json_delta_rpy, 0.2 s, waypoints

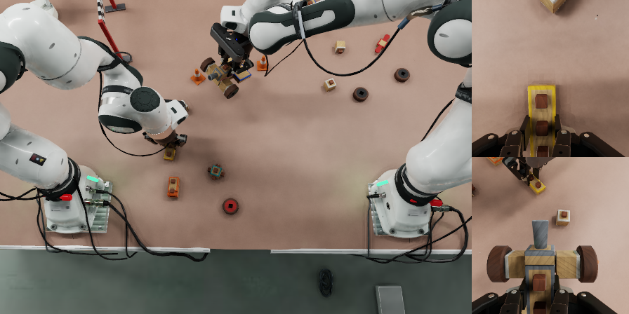R 353 39 158, -20 38 -90, 74 67 12, 32. L 140 231 16, 1 -1 -100, -11 -99 1, 31. Camera -264 -1 1123, 31 1 -95, 1 -100 0

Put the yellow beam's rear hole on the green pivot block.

{"right": {"position": {"x": 4.1, "y": -3.4, "z": 0.2}, "rotation": {"roll": -0.2, "pitch": -0.5, "yaw": 0.0}, "grip": 0.00}, "left": {"position": {"x": -0.5, "y": 1.8, "z": 5.6}, "rotation": {"roll": 0.3, "pitch": 0.5, "yaw": -0.1}, "grip": 0.48}}
